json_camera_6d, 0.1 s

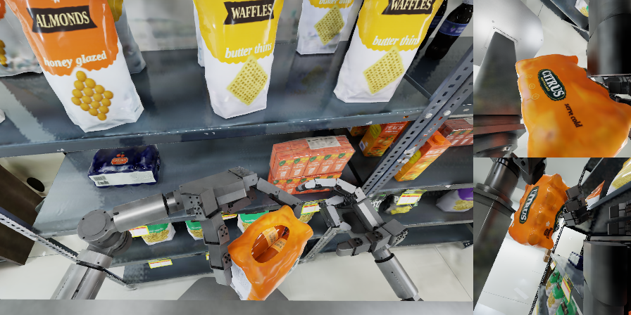R 218 170 545, -91 28 -31, 40 38 -83, 128, tips -103 -12 161, -185 -149 142, -165 -174 143, -51 -79 41, -35 -101 41. L 26 168 462, 35 94 7, 53 -26 81, 131, tips -101 -19 158, -179 162 129, -150 179 139, -46 83 41, -29 104 41. Base. Head 0 50. Camera 706, 1 -65 -76
{"right": {"position": [0.218, 0.170, 0.545], "rotation": [0.111, 0.882, 0.459, 0.398, 0.383, -0.833], "gripper": 0.128, "thumb": [-0.103, -0.012, 0.161], "index": [-0.185, -0.149, 0.142], "middle": [-0.165, -0.174, 0.143], "ring": [-0.051, -0.079, 0.041], "little": [-0.035, -0.101, 0.041]}, "left": {"position": [0.026, 0.168, 0.462], "rotation": [-0.774, 0.240, 0.586, 0.530, -0.261, 0.807], "gripper": 0.131, "thumb": [-0.101, -0.019, 0.158], "index": [-0.179, 0.162, 0.129], "middle": [-0.150, 0.179, 0.139], "ring": [-0.046, 0.083, 0.041], "little": [-0.029, 0.104, 0.041]}, "base": [0.000, 0.000, 0.000], "head": [0.000, 0.873]}

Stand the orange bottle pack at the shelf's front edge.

{"right": {"position": [0.218, 0.170, 0.545], "rotation": [0.112, 0.882, 0.457, 0.397, 0.382, -0.834], "gripper": 0.126, "thumb": [-0.103, -0.011, 0.161], "index": [-0.185, -0.149, 0.142], "middle": [-0.165, -0.174, 0.143], "ring": [-0.051, -0.080, 0.042], "little": [-0.035, -0.101, 0.041]}, "left": {"position": [0.026, 0.168, 0.462], "rotation": [-0.774, 0.239, 0.586, 0.530, -0.262, 0.807], "gripper": 0.100, "thumb": [-0.101, -0.019, 0.158], "index": [-0.179, 0.163, 0.129], "middle": [-0.150, 0.179, 0.138], "ring": [-0.047, 0.083, 0.040], "little": [-0.029, 0.104, 0.040]}, "base": [-0.006, 0.007, 0.018], "head": [-0.002, 0.873]}
